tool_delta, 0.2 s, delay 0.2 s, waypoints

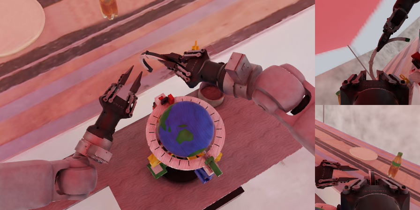R 12 676 478, -77 36 52, 47 -24 85, 12. L -56 718 465, 47 -24 85, 76 60 -25, 27. Camera 882, 0 89 46, 100 0 0

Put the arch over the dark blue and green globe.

R500500500500500500488 L500500525500500500501
